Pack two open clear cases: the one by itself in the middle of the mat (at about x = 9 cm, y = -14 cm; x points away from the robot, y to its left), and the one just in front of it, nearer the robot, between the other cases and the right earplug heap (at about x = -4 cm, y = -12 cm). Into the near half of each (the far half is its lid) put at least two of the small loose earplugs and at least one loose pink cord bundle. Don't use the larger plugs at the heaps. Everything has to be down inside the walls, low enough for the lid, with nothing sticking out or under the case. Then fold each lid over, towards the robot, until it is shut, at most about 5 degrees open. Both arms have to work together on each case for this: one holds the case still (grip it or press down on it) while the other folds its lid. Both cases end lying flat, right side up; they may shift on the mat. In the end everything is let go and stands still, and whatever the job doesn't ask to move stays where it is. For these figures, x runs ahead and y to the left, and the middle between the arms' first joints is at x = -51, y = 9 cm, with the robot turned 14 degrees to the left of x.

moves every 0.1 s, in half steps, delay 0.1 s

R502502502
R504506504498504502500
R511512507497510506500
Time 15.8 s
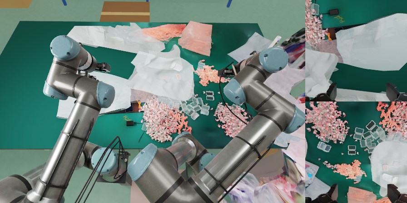C560 R594664379504587548400501506088 L437666387502589545400500505087

R517520512495518511500
R524528520494526515500
R531536525492534519500
R537546530490540523500
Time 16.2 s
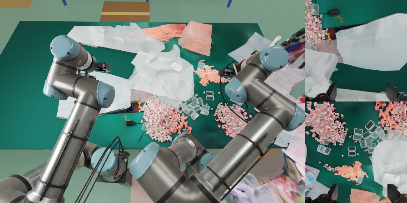C560 R596666380503588547401497513088 L437666387502589545400500505087

R542556534487548528500
R544566540485554530500
R547574543483560530500
R549582545483566530500
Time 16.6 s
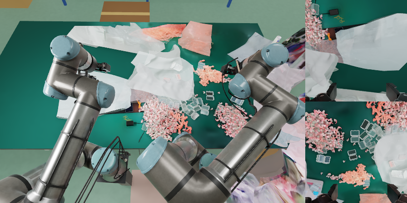C560 R601673384502591541406488531088 L437666387502589545400500505087

R551588549481570530500
R549596549479574530500
R549606549479576530500
R545612549477578529500
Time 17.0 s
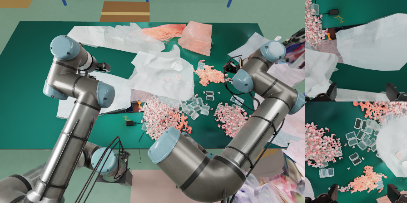C560 R607683389501594534421480558088 L437666387502589545400500505087

R543616550477580527500
R539620548476582523500
R537622546476582521500
R533624545476582519500
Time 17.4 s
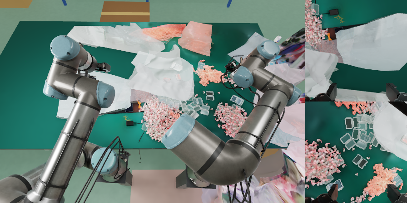C560 R612697395499597524447479582088 L437666387502589545400500505087

R529626541475580515500
R524624538477578512500
R522620534477574510500
R517616530479570508500
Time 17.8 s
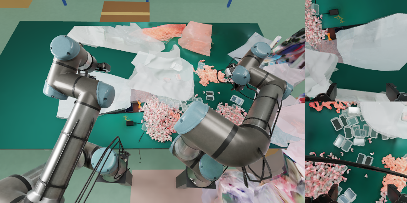C560 R616712400499599515479485597088 L437666387502589545400500505087

R513610527481566506500
R511602525482560504500
R508592521484554502500
R506582517486548499500
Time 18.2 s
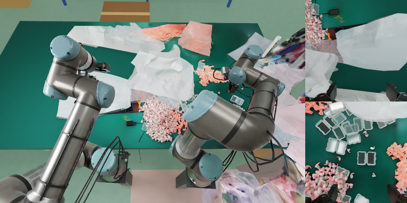C560 R618725404499600506507494600088 L437666387502589545400500505087

R505568514488540499500
R503554510490532499500
R503540508494522499500
R501524506496514498500
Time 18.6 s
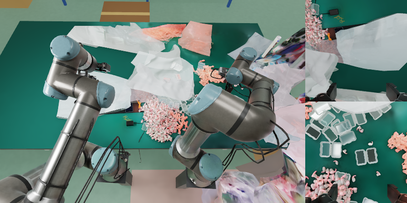C560 R618734405500600501525499597088 L437666387502589545400500505087

R500514504498508500500
R500508502
R500504502
hold
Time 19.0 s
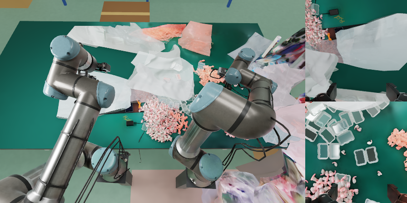C560 R618736406500600500529500596088 L437666387502589545400500505087

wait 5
R496508521
R484532576500496500500
R461568647500490500500
R431606706500486500500
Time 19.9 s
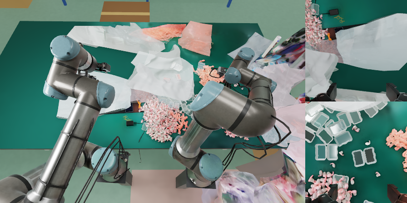C560 R618737409500600500529500596088 L437666387502589545400500505087

R438594677500488500500
R420610679500488500500
R427598645500490500500
R443574605500494500500
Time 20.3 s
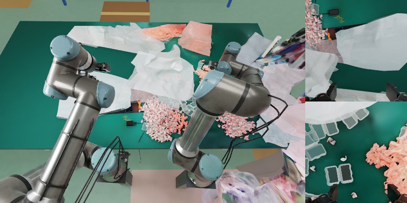C560 R611749431500600500524500597088 L437666387502589545400500505087

R461550567
R478528537
R488514517
R493508507
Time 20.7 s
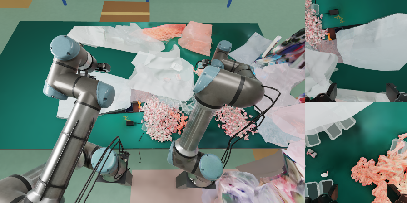C560 R605756441500600500522500598088 L437666387502589545400500505087

R496504502
hold
hold
R502498498
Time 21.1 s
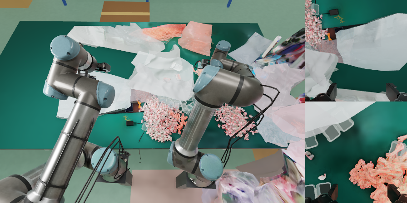C560 R605757442500600500522500598088 L437666387502589545400500505087

R502498498
R502498498
R502498498
R502498498
R502498498
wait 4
R494510501500500500460
R488520503500500500460
R482528504500500500460
R480532504
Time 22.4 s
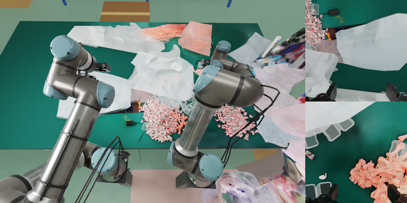C560 R604757442500600500522500598080 L437666387502589545400500505087

R484534504500498500460
R488536503500498500465
R492536501500498500475
R494534501500500500475
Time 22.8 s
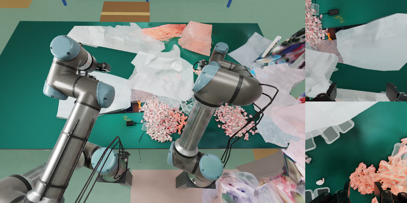C560 R603761442500600500522500598042 L437666387502589545400500505087

R496526500500500500486
R498518500
R498512500500500500478
R498508500500500500478
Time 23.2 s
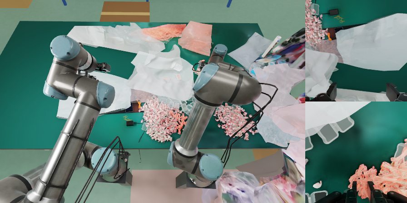C560 R602764442500600500522500598022 L437666387502589545400500505087

R498506500500500500478
R498504500
R498502500500500500490
R498502500500500500491
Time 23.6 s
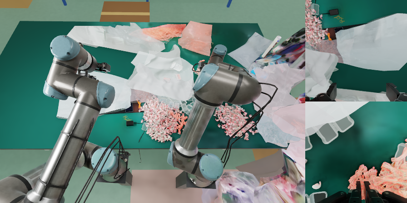C560 R602764442500600500522500598009 L437666387502589545400500505087

R498500500500500500492
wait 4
R502470500
R502440500
R502440500
R502446504
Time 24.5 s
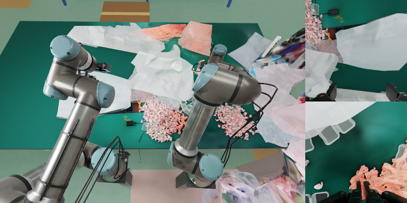C560 R602763442499600499522501598008 L437666387502589545400500505087

R502464504
R502480504
R502488504
R502496502
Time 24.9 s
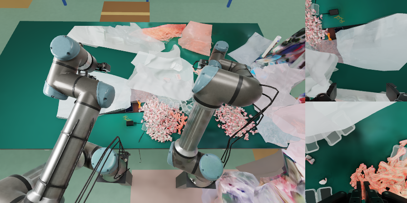C560 R602757442500600500522500598008 L437666387502589545400500505087

hold
R502506500
R502506500
R500506500
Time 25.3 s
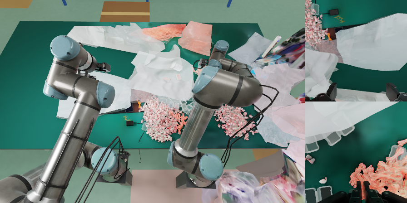C560 R602756443500600500522500598008 L437666387502589545400500505087

R500506498
R500508498
R500506498
R500504498
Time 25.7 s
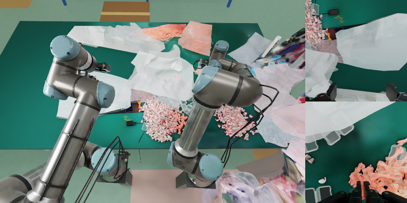C560 R602757443500600500522500598008 L437666387502589545400500505087

hold
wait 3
R504498481500498500492
R516502438500492500492
R527504378500484500492
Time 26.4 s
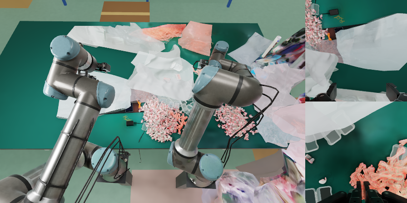C560 R602758442500600500522500598008 L437666387502589545400500505087

R532508328500478500492
R527514302500474500492
R519514323500478498492
R511512372502484498492
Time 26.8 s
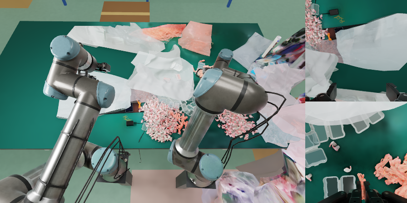C560 R606759424499600499514501599008 L437666387502589545400500505087

R504506421502490498492
R502502460
R502500482
R501498492
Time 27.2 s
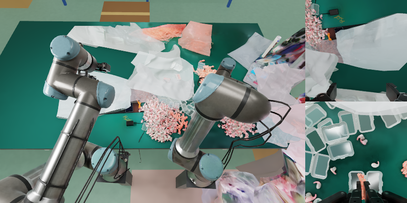C560 R607760412500600500508500600008 L437666387502589545400500505087

hold
hold
hold
hold
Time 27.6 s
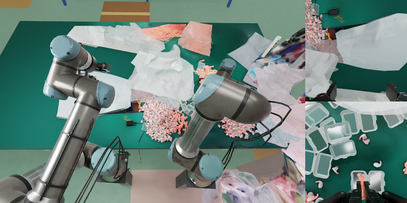C560 R607760411500600500508500600008 L437666387502589545400500505087

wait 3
R500510502
R502518502
R502526502
R502530502
R500526500
